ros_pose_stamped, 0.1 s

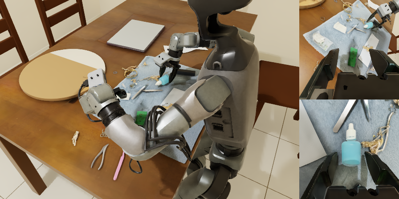R 263 -190 21, 12 33 -94, 92 -38 -1, 51. L 288 122 143, 19 -78 -60, -75 -51 43, 58. Camera -87 554 661, 37 -63 -68, -87 -50 0
right_pose: {position: {x: 0.2635, y: -0.1903, z: 0.0214}, orientation: {x: -0.819, y: -0.546, z: -0.145, w: 0.105}}
right_gripper: {position: 0.0515}
left_pose: {position: {x: 0.2880, y: 0.1219, z: 0.1427}, orientation: {x: 0.828, y: -0.336, z: 0.263, w: 0.364}}
left_gripper: {position: 0.0578}

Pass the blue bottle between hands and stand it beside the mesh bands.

right_pose: {position: {x: 0.2629, y: -0.1910, z: 0.0163}, orientation: {x: -0.817, y: -0.550, z: -0.139, w: 0.103}}
right_gripper: {position: 0.0204}
left_pose: {position: {x: 0.2880, y: 0.1220, z: 0.1425}, orientation: {x: 0.829, y: -0.336, z: 0.262, w: 0.363}}
